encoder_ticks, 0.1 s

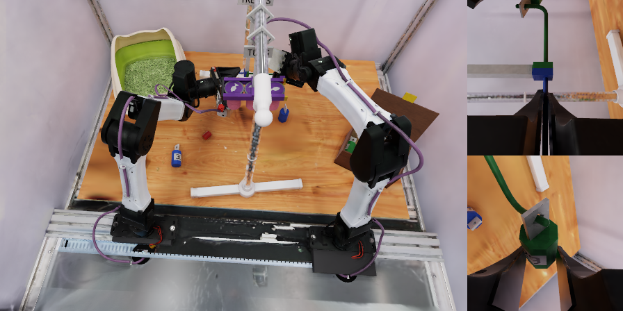R joints 24 107 97 -35 7 -59, 480 -140 222, 69 19 -70, 72 -23 65, 31. L joints -16 112 62 47 53 94, 475 49 214, 36 -93 -3, 0 4 -100, 5. Camera -193 27 921, 46 2 -89, 6 -100 1
2326,3260,3154,1648,2125,1376,31,1865,3328,2749,2588,2648,3116,5

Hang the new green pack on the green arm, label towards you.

2321,3261,3121,1693,2103,1391,16,1865,3328,2749,2588,2648,3116,0
